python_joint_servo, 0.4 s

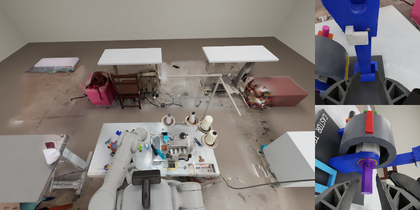R joints -77 -92 19 -82 -54 46 -1, 396 239 88, 86 43 -29, 39 -15 91, 28. L joints -20 -110 91 -77 115 -30 37, 513 243 106, 27 66 -70, 92 -38 0, 26. Camera -71 -56 1216, 66 -2 -75, -5 -100 -2
right.servo_j([-1.350, -1.613, 0.329, -1.435, -0.950, 0.802, -0.022])
right.gripper.move(0.028)
left.servo_j([-0.350, -1.922, 1.581, -1.340, 2.002, -0.518, 0.648])
left.gripper.move(0.026)

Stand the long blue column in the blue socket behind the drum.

right.gripper.move(0.029)
left.servo_j([-0.332, -1.892, 1.566, -1.327, 2.029, -0.529, 0.650])
left.gripper.move(0.034)
